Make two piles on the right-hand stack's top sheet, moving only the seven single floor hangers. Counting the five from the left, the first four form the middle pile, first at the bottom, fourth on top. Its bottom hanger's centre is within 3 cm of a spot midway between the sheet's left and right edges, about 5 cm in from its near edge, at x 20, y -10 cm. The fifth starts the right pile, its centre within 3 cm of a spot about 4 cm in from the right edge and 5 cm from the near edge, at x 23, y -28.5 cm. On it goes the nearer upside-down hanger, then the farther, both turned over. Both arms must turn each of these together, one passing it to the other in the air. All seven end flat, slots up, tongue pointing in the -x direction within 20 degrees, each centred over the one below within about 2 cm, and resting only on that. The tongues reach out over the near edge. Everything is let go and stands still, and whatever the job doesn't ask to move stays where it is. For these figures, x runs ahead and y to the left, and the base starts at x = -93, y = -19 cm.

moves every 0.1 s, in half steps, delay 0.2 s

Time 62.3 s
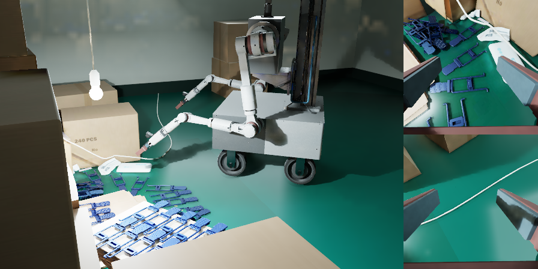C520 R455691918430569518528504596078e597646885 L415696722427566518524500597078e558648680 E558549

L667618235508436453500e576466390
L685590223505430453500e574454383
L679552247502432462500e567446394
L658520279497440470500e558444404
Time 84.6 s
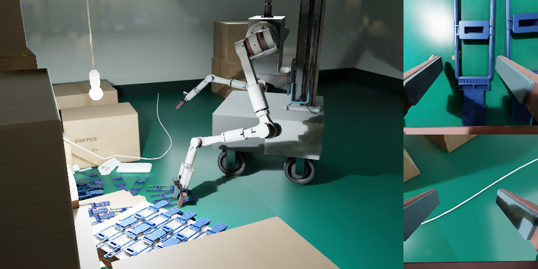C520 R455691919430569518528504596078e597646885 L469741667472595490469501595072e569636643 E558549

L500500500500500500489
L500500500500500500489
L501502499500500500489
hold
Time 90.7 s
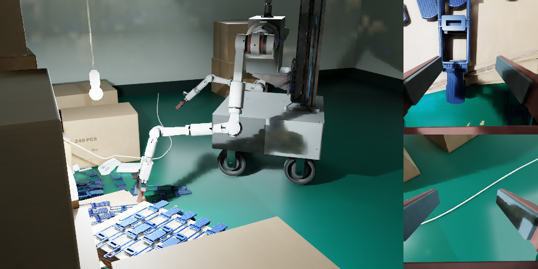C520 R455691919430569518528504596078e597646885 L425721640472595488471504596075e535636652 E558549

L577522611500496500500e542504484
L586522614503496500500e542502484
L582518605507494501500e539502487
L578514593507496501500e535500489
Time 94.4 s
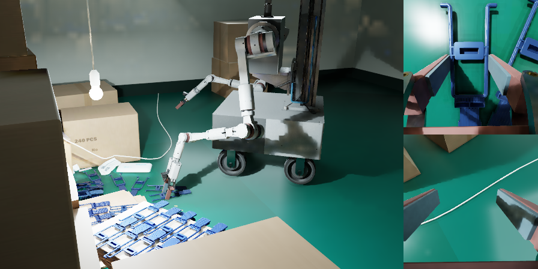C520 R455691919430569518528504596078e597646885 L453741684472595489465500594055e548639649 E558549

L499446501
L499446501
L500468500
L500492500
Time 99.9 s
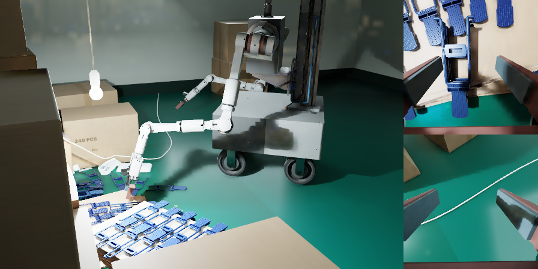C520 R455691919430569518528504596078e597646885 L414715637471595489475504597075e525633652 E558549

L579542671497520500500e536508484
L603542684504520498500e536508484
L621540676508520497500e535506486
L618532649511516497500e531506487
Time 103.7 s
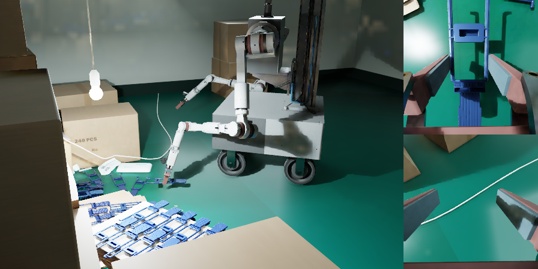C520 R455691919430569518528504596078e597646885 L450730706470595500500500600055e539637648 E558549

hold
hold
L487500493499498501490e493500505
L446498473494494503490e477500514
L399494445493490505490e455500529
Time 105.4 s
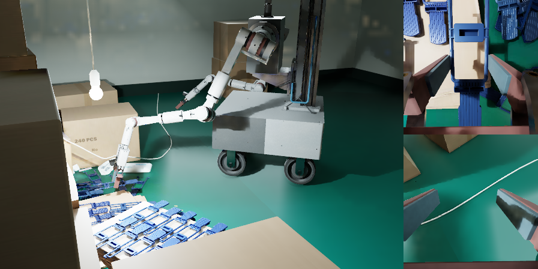C520 R455691919430569518528504596078e597646885 L392718671472595488465501594055e501626671 E558549

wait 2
L500530503
L502560504
L503560506
L503538503
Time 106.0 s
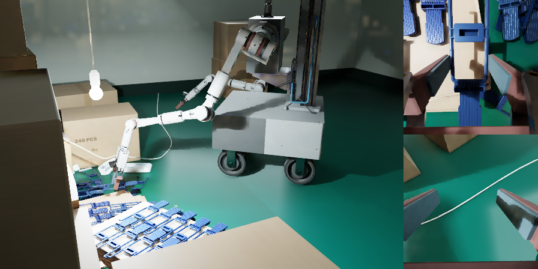C520 R455691919430569518528504596078e597646885 L392721672472595489465500594055e500626672 E558549

L501520501
L500518500
L500514500
L500510500
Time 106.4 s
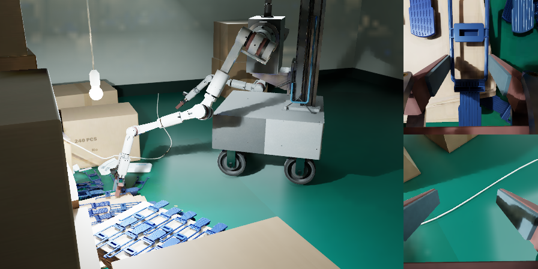C520 R455691919430569518528504596078e597646885 L393730672472595489465501594055e498625675 E558549

L500506500
L500504500
L500502500501500499521
L501500501501500499521
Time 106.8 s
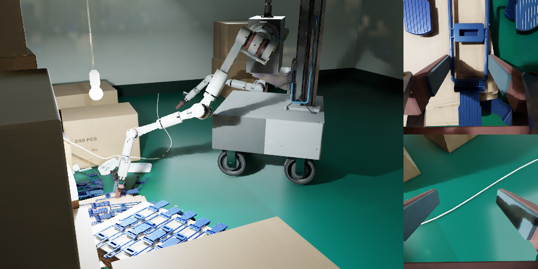C520 R455691919430569518528504596078e597646885 L393733672472595489465501593055e497624676 E558549

L499500501500500500517
L500502500500500500505
L501496499
L500492500
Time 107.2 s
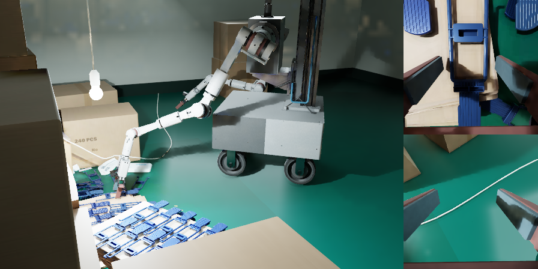C520 R455691919430569518528504596078e597646885 L393733672473596489465500594074e497623677 E558549

L499470501
L500448500
L499466499
L500494500
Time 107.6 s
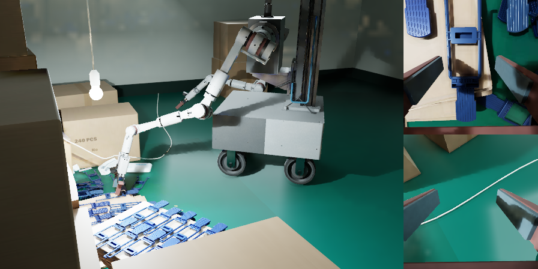C520 R455691919430569518528504596078e597646885 L392728673473596490465500594074e498624676 E558549

hold
hold
hold
L495496509503498503500e501502499
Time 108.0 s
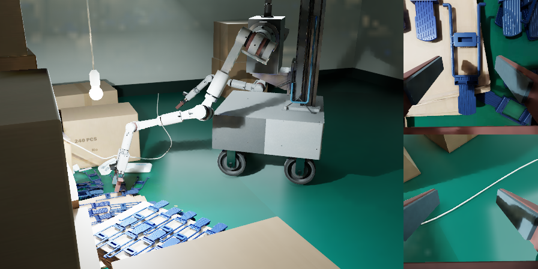C520 R455691919430569518528504596078e597646885 L392725673472595490465500594074e499625674 E558549

L479480535512496508500e503502494
L462460571522492515500e505502488
L451436604533488520500e506502481
L452414638545488519500e508502477
L462390669555488518500e509500473
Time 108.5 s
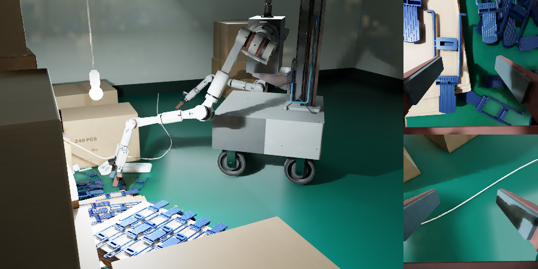C520 R455691919430569518528504596078e597646885 L386718684465594500460485591074e500625672 E558549

L484368697563490514500e511502470
L516352716568494508500e514502467
L552342719572498498500e513500468
L590328721575504490500e513498468
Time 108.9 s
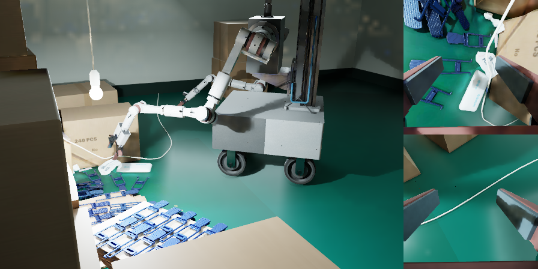C520 R455691919430569518528504596078e597646885 L380692724453580536457443570074e502625667 E558549

L628324710573508480500e513498465
L658326686568514470500e511498470
L676334657561518466500e511498470
L675352620552518464500e510496474
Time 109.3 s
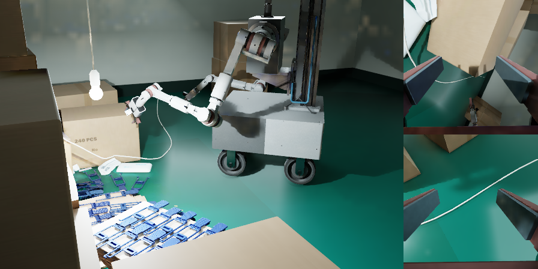C520 R455691919430569518528504596078e597646885 L398659765459556572451420535074e504625661 E558549

L668372589544520464500e509498478
L643396560531520469500e506498484
L611422539523516475500e504498487
L560456520512508487500e502498491
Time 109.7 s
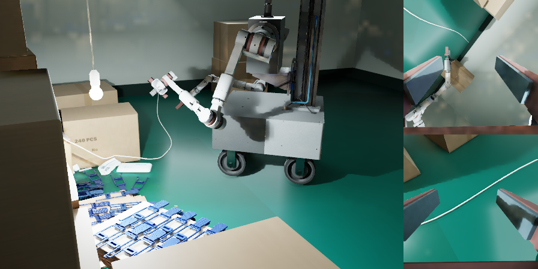C520 R455691919430569518528504596078e597646885 L435626794483529594433427510074e507625655 E558549

L520486505e500500497
L504496501
hold
hold
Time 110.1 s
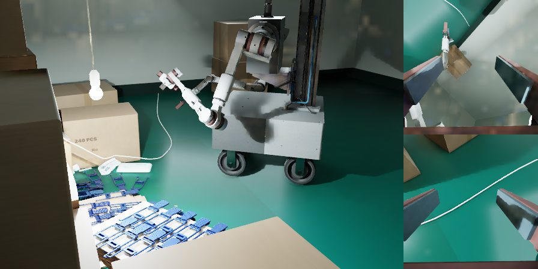C520 R455691919430569518528504596078e597646885 L451615799493520598425434508074e507624653 E558549

hold
R498498490500496500500e499500504
R493498461501488496500e496498513
R487500423504476493500e491496524
R490504393507464490500e487492535
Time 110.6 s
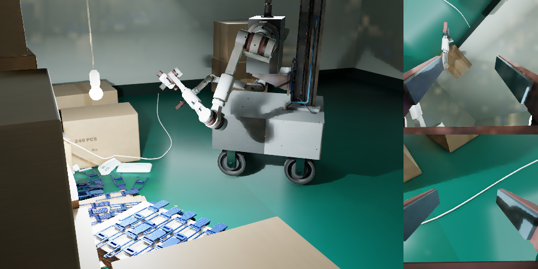C520 R455692916430570516526504597078e596646886 L451615799493520598425434508074e507624653 E558549

R503514372509456484500e485490543
R524528362510450480500e481486553
R552544363513446474500e483482557
R583560380514446470500e483480560
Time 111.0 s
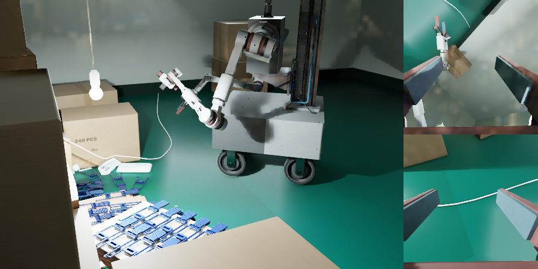C520 R455694891436577500497498600078e594644894 L451615799493520598425434508074e507624653 E558549

R605572404517446467500e484478562
R626580431517448464500e486476560
R633576459517454464500e488474557
R630570486517462467500e491476551
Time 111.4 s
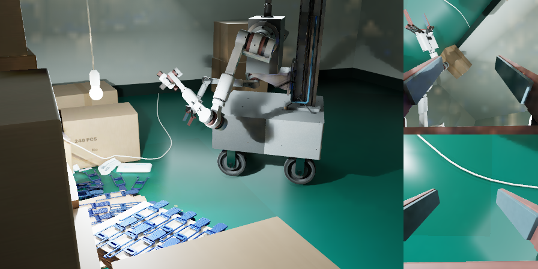C520 R475708867459590486457494590078e591640906 L451615799493520598425434508074e507624653 E558549

R613556501513470471500e493478543
R590540509510478477500e494482533
R550520511505488488500e498490517
R517508505501496496500e502496507
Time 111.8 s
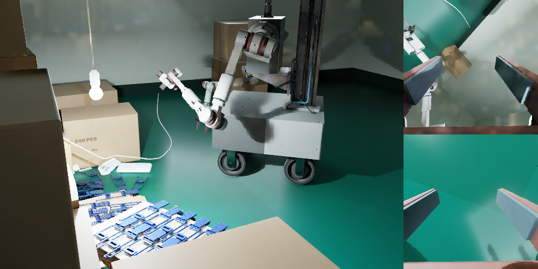C520 R499720863483598488435498576078e589636915 L451615799493520598425434508074e507624653 E558549

hold
hold
hold
hold
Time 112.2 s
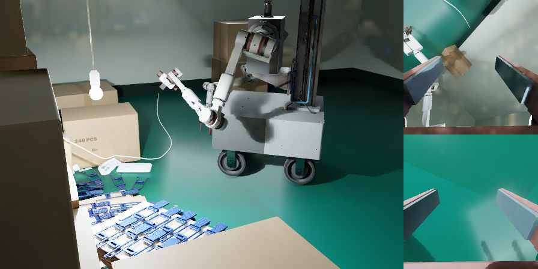C520 R505723864489599489431500573078e588635917 L451615799493520598425434508074e507624653 E558549

B504504505
B507508510
B510511515
B512514517
B512515518
B512516519
B512516519
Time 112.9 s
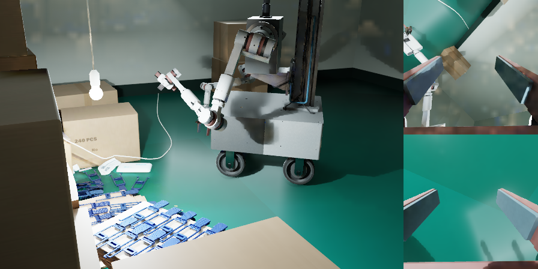C520 R500723861489599489430500571078e583635916 L447615795491520598425434506074e507624650 E558549

B512516519
B512515519
B512515518
B512515518
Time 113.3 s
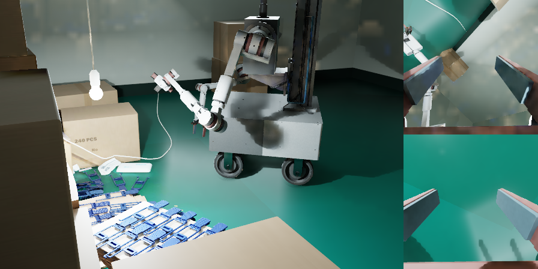C520 R494723855490599489428500569078e575635912 L443615787488520597425434504074e507624645 E558549

B512515518
B512516519
B512516519
B512516519
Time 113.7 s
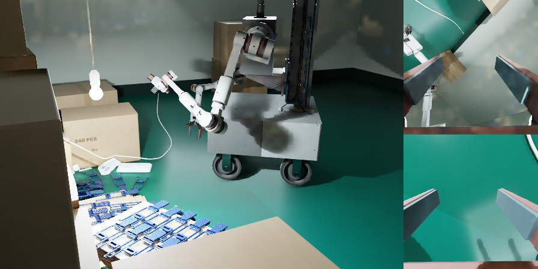C520 R487723848490599488425500566078e565635908 L438615778484520597425434501074e508624638 E558549

B513516519
B513515518
B513515519
B512515519
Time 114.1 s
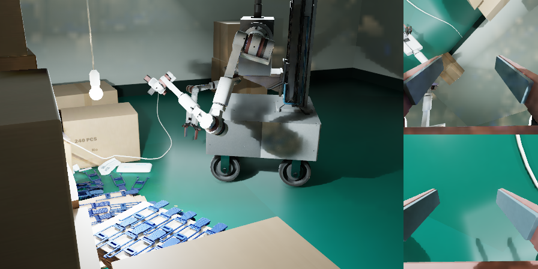C520 R481723842490599488423500564078e557635905 L434615771481520596425434499074e508624633 E558549

B512516519
B512516519
B512516518
B512516518
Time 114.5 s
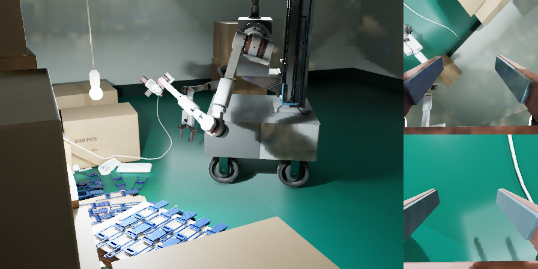C520 R473723834491599488420500561078e547635900 L430615761478520595425434496074e509624626 E558549

B512515518
B512515519
B512515519
B512515519
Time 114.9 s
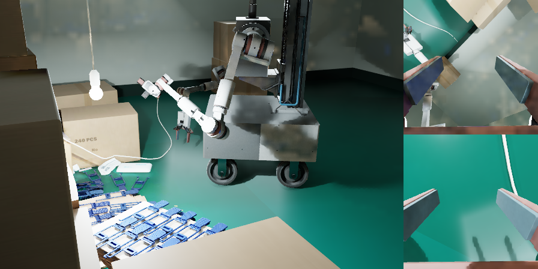C520 R467723827491599488418500558078e539635895 L426615753474520595425434493074e510624620 E558549

B512516519
B512516519
B513516518
B513515518
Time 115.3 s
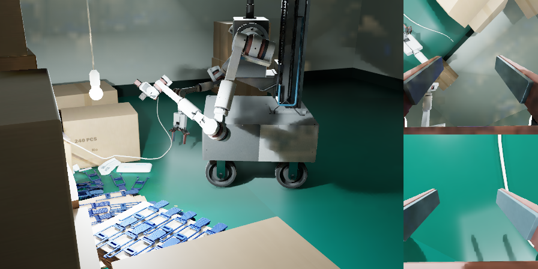C520 R462723819492599487416500555078e531635890 L423615744471520594425434491074e512624614 E558549

B513515518
B512515518
B512515519
B512516519
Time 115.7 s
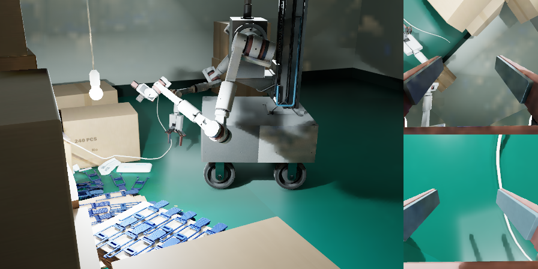C520 R456723811492599487415500552078e522635885 L420615735468520593426434488074e513624609 E558549

B512516519
B512516519
B512516519
B513515518
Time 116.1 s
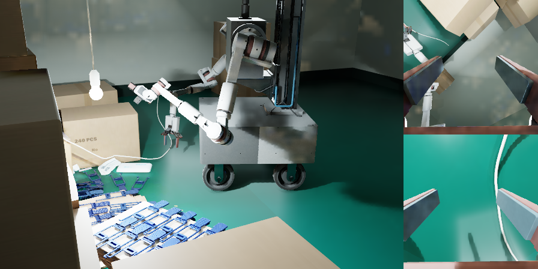C520 R451723804493599487413500549078e515635879 L418615726465520591426434486074e515624603 E558549

B513515518
B513515518
B512515519
B512515519
